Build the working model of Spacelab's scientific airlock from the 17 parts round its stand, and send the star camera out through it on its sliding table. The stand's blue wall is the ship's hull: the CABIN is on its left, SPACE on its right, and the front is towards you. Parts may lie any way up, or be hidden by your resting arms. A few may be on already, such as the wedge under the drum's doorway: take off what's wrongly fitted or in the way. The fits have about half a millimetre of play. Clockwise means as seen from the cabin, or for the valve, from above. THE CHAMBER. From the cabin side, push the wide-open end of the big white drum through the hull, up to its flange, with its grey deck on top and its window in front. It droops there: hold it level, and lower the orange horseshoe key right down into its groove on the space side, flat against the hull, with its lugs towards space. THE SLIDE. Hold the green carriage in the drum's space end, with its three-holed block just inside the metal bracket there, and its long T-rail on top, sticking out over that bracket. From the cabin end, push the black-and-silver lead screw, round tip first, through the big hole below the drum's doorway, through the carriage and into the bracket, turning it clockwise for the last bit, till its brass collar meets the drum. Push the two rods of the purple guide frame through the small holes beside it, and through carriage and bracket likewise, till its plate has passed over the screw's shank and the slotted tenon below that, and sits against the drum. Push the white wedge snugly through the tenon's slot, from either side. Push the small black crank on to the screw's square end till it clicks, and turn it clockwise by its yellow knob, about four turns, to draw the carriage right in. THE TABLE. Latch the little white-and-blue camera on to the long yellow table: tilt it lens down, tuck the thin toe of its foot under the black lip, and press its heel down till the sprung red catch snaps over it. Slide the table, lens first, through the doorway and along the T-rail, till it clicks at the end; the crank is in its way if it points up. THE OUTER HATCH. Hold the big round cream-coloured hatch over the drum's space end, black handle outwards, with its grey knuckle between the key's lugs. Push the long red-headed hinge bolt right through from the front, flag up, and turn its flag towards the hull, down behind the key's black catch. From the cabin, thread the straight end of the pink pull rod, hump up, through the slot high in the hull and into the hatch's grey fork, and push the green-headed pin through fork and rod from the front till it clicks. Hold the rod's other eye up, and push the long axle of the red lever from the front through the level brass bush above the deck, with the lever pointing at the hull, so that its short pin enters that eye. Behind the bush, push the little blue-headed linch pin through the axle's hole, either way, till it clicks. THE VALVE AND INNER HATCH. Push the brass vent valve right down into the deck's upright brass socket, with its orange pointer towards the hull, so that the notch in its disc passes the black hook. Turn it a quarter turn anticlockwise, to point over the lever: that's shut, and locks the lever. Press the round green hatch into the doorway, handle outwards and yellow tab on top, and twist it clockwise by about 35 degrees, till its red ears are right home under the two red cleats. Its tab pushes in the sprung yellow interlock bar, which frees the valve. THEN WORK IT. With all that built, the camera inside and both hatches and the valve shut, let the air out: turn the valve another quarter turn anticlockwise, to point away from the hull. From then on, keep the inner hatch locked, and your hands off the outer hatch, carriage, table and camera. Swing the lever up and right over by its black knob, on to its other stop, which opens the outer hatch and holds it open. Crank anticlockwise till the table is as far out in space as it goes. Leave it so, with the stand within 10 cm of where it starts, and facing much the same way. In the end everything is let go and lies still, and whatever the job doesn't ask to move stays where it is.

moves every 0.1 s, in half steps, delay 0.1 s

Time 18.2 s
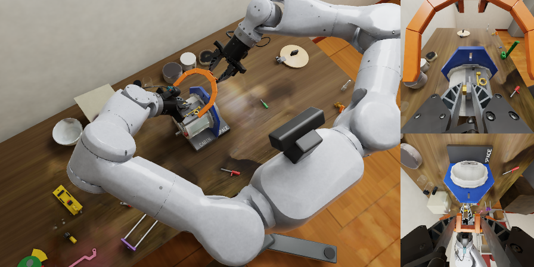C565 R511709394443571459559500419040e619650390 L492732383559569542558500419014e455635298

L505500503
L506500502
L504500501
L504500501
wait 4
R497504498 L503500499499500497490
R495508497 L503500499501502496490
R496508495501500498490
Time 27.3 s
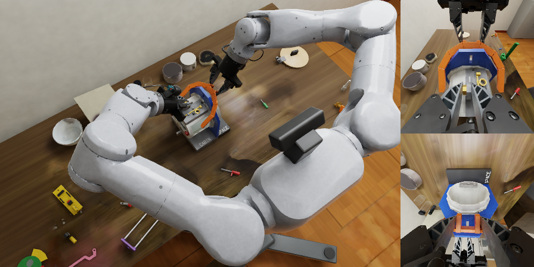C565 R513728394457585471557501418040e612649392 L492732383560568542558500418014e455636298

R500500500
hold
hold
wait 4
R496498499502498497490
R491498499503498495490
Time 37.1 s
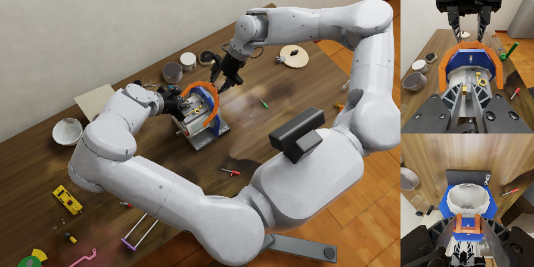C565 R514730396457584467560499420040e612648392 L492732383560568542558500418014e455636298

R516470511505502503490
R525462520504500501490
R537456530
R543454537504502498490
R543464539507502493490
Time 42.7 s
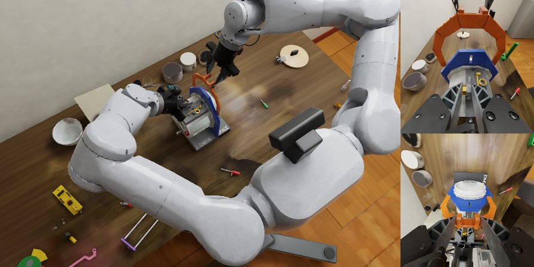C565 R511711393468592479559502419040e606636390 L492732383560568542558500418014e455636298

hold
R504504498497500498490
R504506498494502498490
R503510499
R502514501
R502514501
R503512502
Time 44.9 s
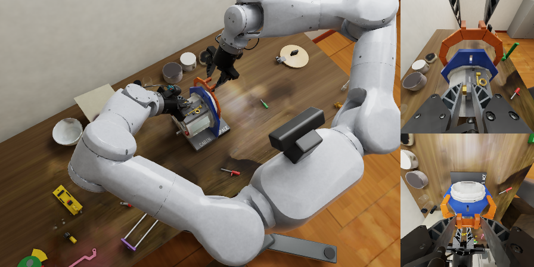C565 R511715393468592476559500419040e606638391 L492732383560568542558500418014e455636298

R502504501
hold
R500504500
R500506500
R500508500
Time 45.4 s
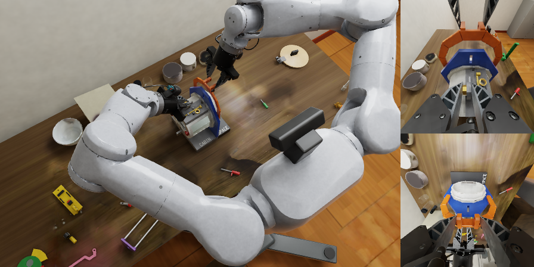C565 R511716393468592476559500419040e606638391 L492732383560568542558500418014e455636298

R500508500
R500510500
R500512500
R500514500
R500510500
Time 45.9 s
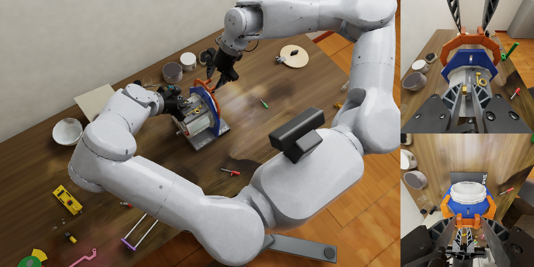C565 R511719393468592476559500419040e605639391 L492732383560568542558500418014e455636298

R500510500
R500512500
R500514500
R500510500
R500510500
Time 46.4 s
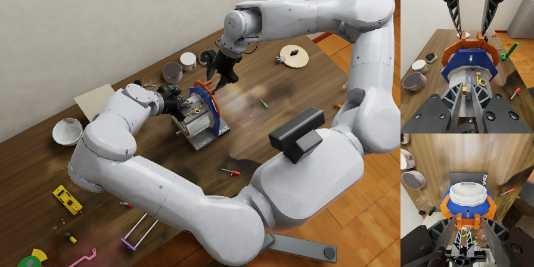C565 R511721393468592476559499419040e605640392 L492732383560568542558500418014e455636298

R499512502
R501514503
R502510501
R500512500
R500514500
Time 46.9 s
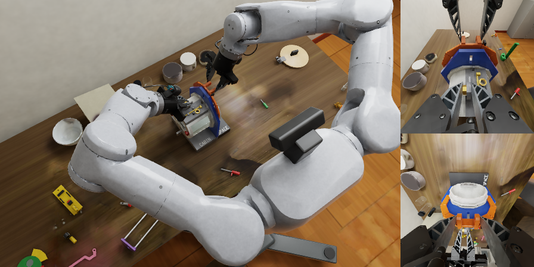C565 R511723393468592476559500419040e605641392 L492732383560568542558500418014e455636298

R501514498
R501510498
R500512500
R500514500
R501516498
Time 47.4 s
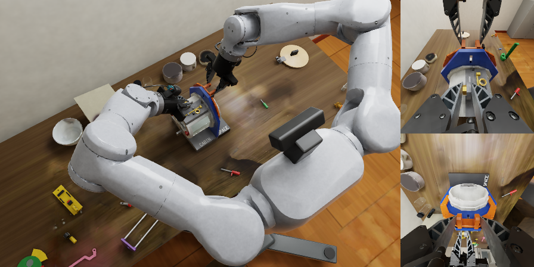C565 R511726393468592476559500419040e604642392 L492732383560568542558500418014e455636298

R501510498
R500510500
R500514500
R501516498
R501512498
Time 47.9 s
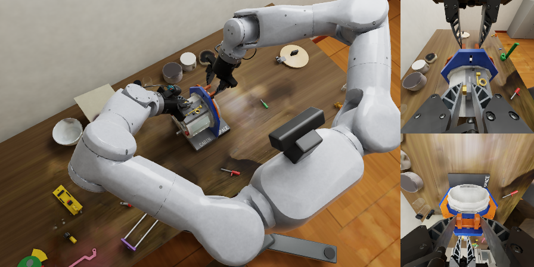C565 R511728393468592476559500419040e604643392 L492732383560568542558500418014e455636298

R500512500
R500514500
R501514498
R501510498
R500512500
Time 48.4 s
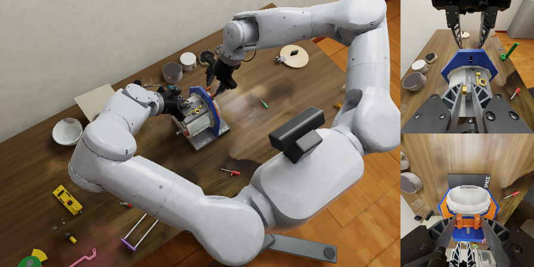C565 R511730393468592476559500419040e603644393 L492732383560568542558500418014e455636298

R500514500
R501516498
R501510498
R500510500
R502514501
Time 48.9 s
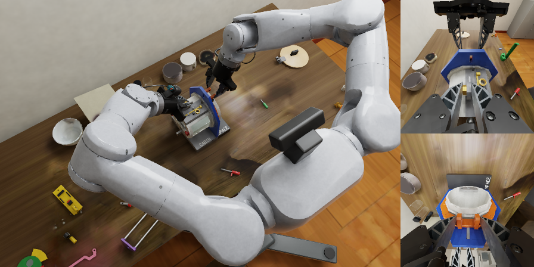C565 R511733393468592476559500419040e603645393 L492732383560568542558500418014e455636298

R503512499
R503510499
R502510501
R502508501
R502504501
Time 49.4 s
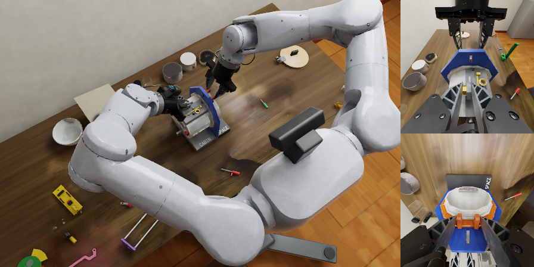C565 R511734393468591476559500419040e602645393 L492732383560568542558500418014e455636298

R502504501
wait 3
R502502501500500500514 L501500498500500500514
R500500500500500500513 L501500498500502500513
R500500500500500500511 L501502498500502500510
L497504498
L497502498
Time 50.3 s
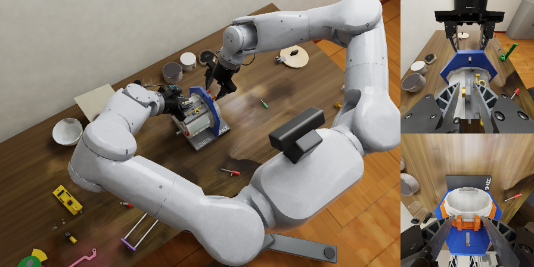C565 R511735393468592476559500419052e603645393 L493732383561568542557500418026e455635298

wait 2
R502492501 L495498497
R503486502 L492492494
R510472507 L485482490
R512462511 L479476485
R530466509502500501488 L471474482
R549474502502500501488 L469474478500498500500
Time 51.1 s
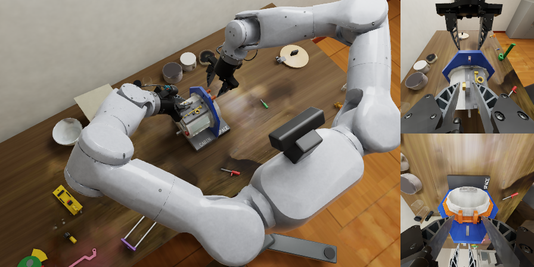C565 R514729394467591476559500420047e609643391 L489728380561568542557500418026e454633293

R593498488501500503493 L452492467501488503510
R621514479501500506500 L436508456498482506510
R639528471498500506500 L418534432498472506506
R636532472497502508500 L408550422502466508500
R634544471496504509500 L408566408501464506500
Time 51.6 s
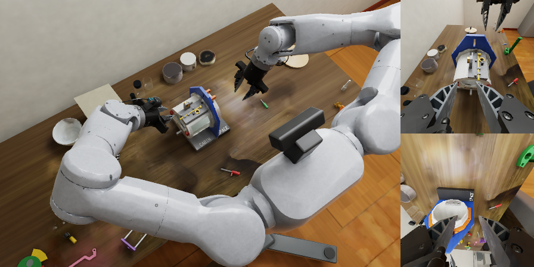C565 R543733389465591476561503421041e634647381 L471733367547571552571504430035e450633279

R630554473496504509500 L412566408503464502500
R625564470494508508500 L414574410501460498500
R621568469494512508500 L414580414501460498500e491554418
R622564460493516507500 L412584416500460500500e493558432
R624560450492520504500 L407586419500456500500
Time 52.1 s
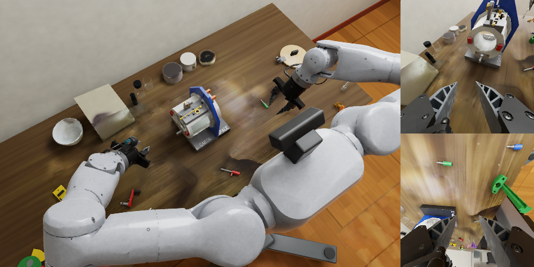C565 R575749382459588476558505419041e659662355 L448751346525570567591507458035e447643260

R599552430492528502500 L407586419498458499500
R577544410490534500500e532482376 L405586416496460499500
R537530418491528499500e519462426 L408578418496464499500
R511524430491522496500 L416572421496468499500
R497510462496510499500 L440554439496476502500
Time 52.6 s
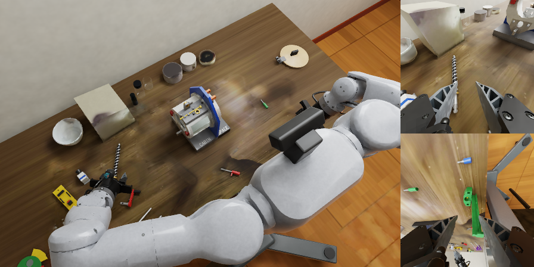C565 R590759366454587482538501407041e668664331 L424771327502571570599506491035e446653255

R500504483e501476513 L463536458497486501500
Re500476522 L485514483500494500500e497506515
R503502492 L493506493e497498515
R501500496
hold
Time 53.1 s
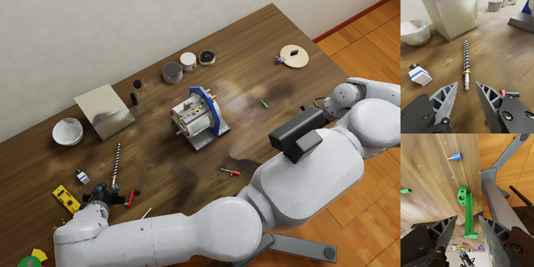C565 R590759364453587482537500407041e668661331 L419775321497572569600507497035e446657257

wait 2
R498502499500500500491 L499502504500500500492
R497506498499500502491 L501504506500500500492
R493512495497500501495 L500510510499500502495
R492516497496500502500e496484538 L499514512e496504538
R491516499e492480543 L501514513501500503500e497504544
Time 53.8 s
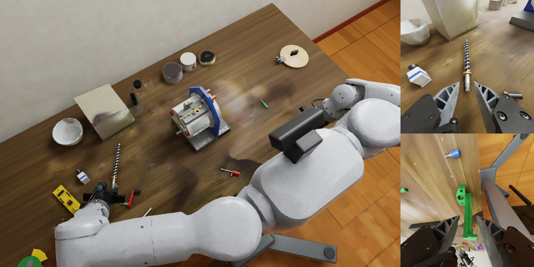C565 R588761364451585481536500407032e668660334 L419777323496571570600507498028e445657260

R498520492497498501500 L503518509
R494520491498498503500 L503518509498500503500
R493520493497500505500 L501516513
R492518494 L502512511e503500580
R491516499498500503500e490492536 L505514503495504504500
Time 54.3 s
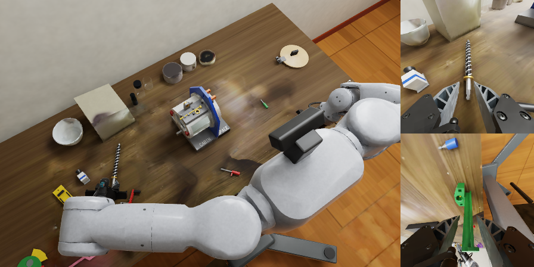C565 R586765362449584479537499407032e666659341 L419780326493571570600510499028e445658271

R493512500e491490535 L503510499
R502512494 L504506501
R501506496498498499468 L501504498501500498472
R501502498500500500468 L503502499501502498472
R500502500500500500483 L501502498501502498486
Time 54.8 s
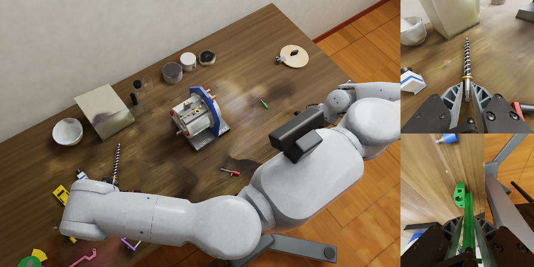C565 R585767362448583478537499407016e665658345 L419781326493573568599511498010e446658277

R501502498500500500485 L500502500503500499491
R501502498500500500485 L500502500502500501491
R500502500500500500485 L501502498501500498491
R502498501 L503498499
R503492499 L500494500
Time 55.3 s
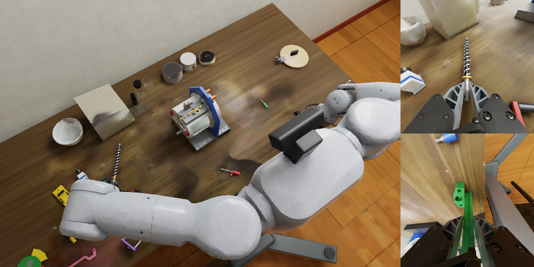C565 R585767362448583478537499407016e665658345 L420781326494573569599511498010e445658277

R502486501 L497486501
R500482500 L499480502
R499488502 L500488500
R502496501e499492504 L500496500e499496487
Re497494508 Le498500489
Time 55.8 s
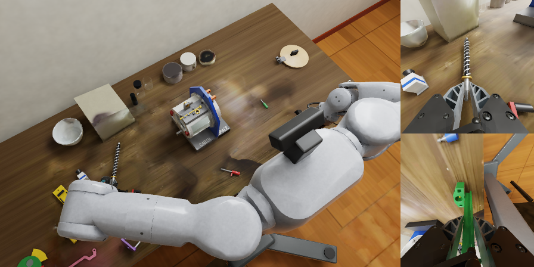C565 R585764362448583479537499407016e666657343 L420779326494573568599511497010e445656276

L499496502
hold
hold
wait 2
R482492512487510505490 L512492511497514501491
R466484525476520510490 L524486521494528498491
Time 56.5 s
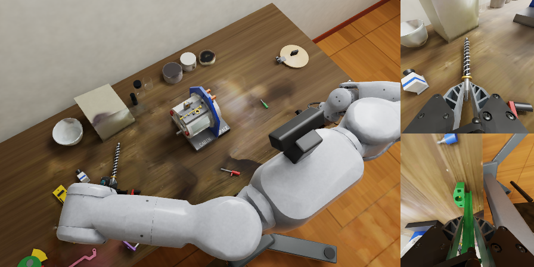C565 R584763362446581476534495406016e664657347 L421778326496573568599510494010e446655277

R443474551457534517490 L545470543492554494491
R424466564439544521490 L561458556490574493491
R418472580436542519490 L565450569496582492491
R418478580434540515490 L568448574501586491491
R419488575430538513490 L561462564504570491491
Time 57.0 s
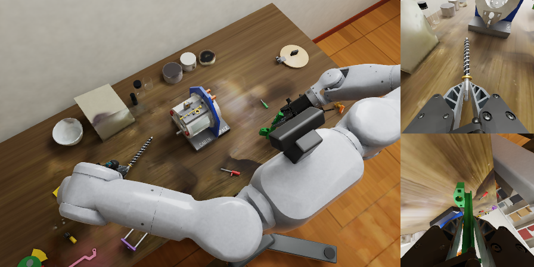C565 R565754379421551467501447415016e652661366 L438767339543575551576500435010e447653286

R418496570429536515490 L556474556504552491491e511530537
R421510562428534516490 L545490541503526495491e508514520
R420514559425536517490 L536496537503508499491
R424518557426536522490 L529500518
R428514559428536528490 L520498514
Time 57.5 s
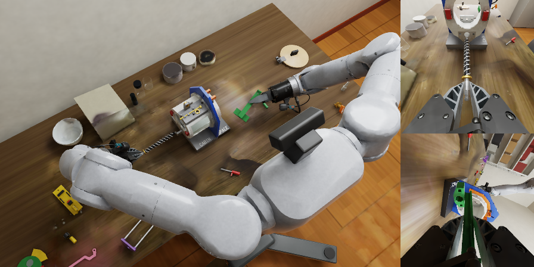C565 R543750399403512479495405470016e629672384 L449764349557571541559500419010e450656293

R435516555436530529490 L509500504
R439512553444526532490 L504500501
R449512521465514519490
R456514487485504507490
R471506482
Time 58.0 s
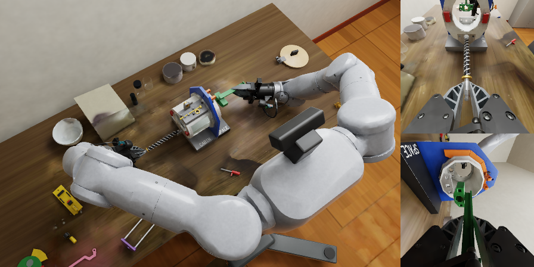C565 R529752410401487499513401509016e615689383 L450764350557571541558499419010e450656294

R480500484e508510491
R491500492e513508492
hold
R506504499
hold
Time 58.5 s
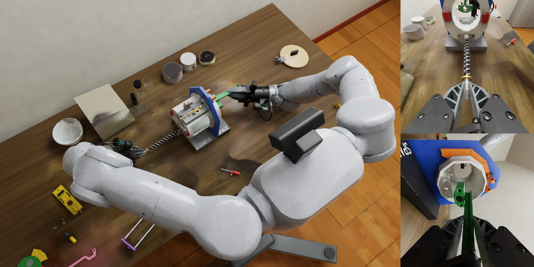C565 R526752408401486499514401509016e615691382 L450764350557572540558499419010e450656294

hold
hold
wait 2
R498500496
R496502492501502498490
R495500489
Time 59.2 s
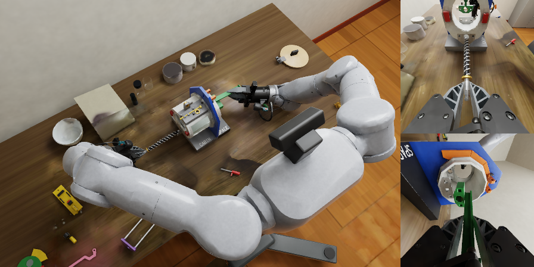C565 R526753406401487499513401509016e615691382 L450764350557572540558499419010e450656294

R498498496
R496498499
R491498499e509504494
R489498495e509506494
R492498494
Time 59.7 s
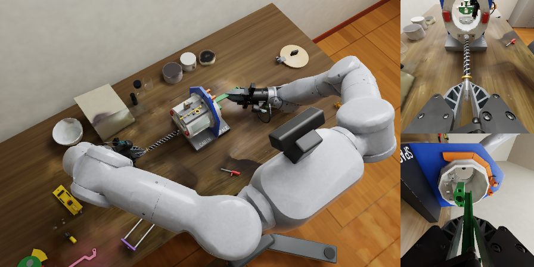C565 R524752405401487500513401509016e616691382 L450764350557572540558499419010e450656294

R493500493
R490500493
R494500498
R492498497
R489498495
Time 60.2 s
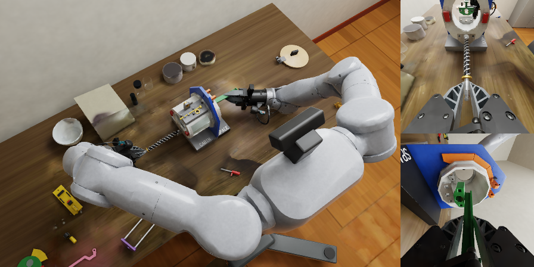C565 R523752404401488500512401509016e617691381 L450764350557572540558499419010e450656294

R487498494
R487498494
R486498493e506506495
R486498493e506506495
R490498493
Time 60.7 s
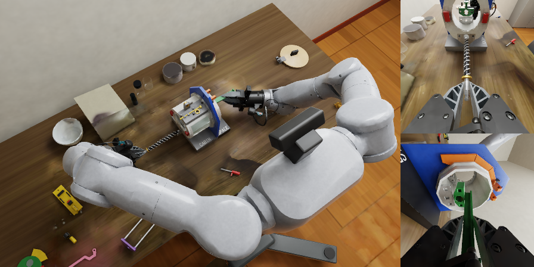C565 R520752402401487500513401509016e617692381 L450764350557572540558499419010e450656294

R493500493
R490500493
R492500497
R491498496
R489498495
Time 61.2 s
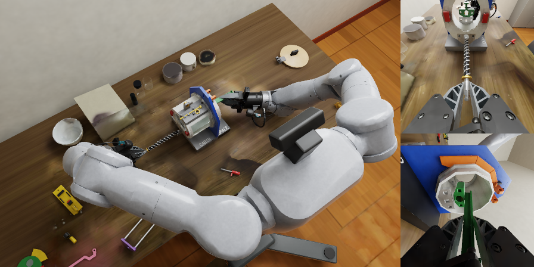C565 R519752401401488500512401509016e617693381 L450764350557572540558499419010e450656294

R487498494
R489502495502500497490
R491508496505500493490
R496506499506500495490
R499508502507500493490
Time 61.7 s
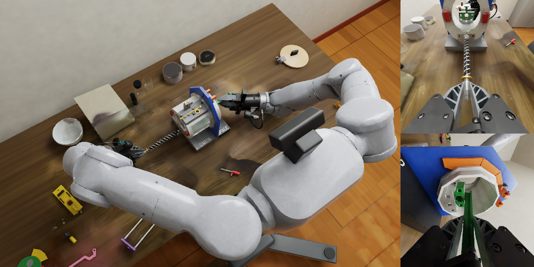C565 R517754399400491499509401507016e617692381 L450764350557572540558499419010e450656294

R499510502506500492490
R501508503506502492490
R501508503507500493490
R501508503507500493490
R499504504506500495490
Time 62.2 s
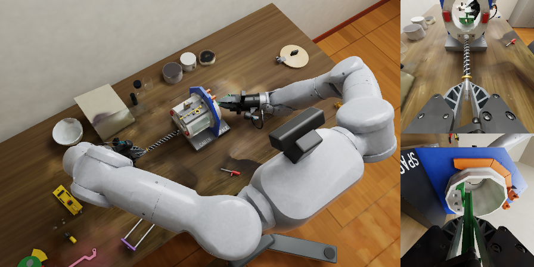C565 R517757399400499499501400501016e618691382 L450764350557572540558499419010e450656294

R499500502
R499502502504500498490
hold
hold
hold
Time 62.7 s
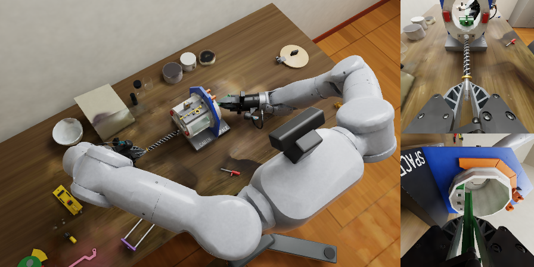C565 R517758399400500499500400499015e618690382 L450764350557572540558500419010e450656294

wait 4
R501500503 L502502501
R501500506499496497490 L504504505501500498491
R501500506 L508504506
R499498504 L509502508
L509500508
L509498508
L510498507
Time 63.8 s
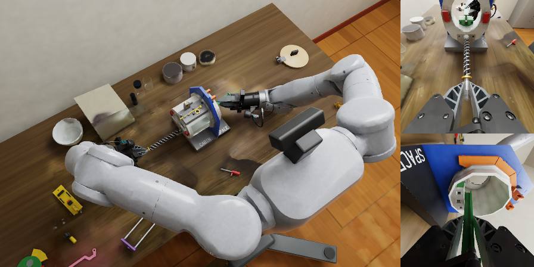C565 R517757400400502497498400499015e618690382 L452765351557571541558499419010e450656295

L510498507
L510500507
L508500506
L507500505
L505500503
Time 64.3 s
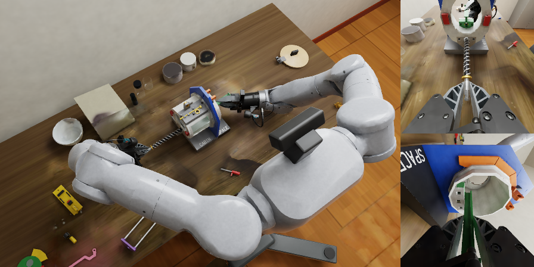C565 R517758400400502497498400499015e618690382 L454764353557571541558499419010e451655296

hold
hold
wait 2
R500500500501502503490 L502500501
L502500504
L503500502
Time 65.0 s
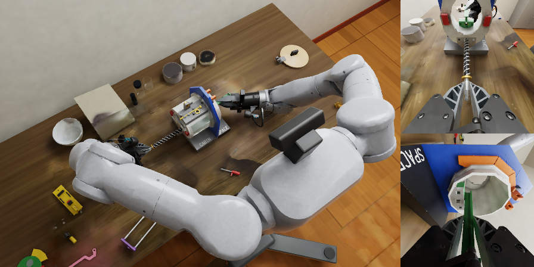C565 R517757400400501498499400499015e618690382 L454765353557571541558499419010e451655296

L503500502
L505498503
L507498505
L508500506
L507500505
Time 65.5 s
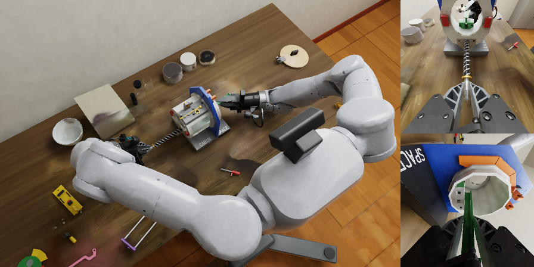C565 R517758400400501498499400499015e618690382 L456764354557571541558499419010e451655297

L507500505
L505500506
L505500503
hold
hold
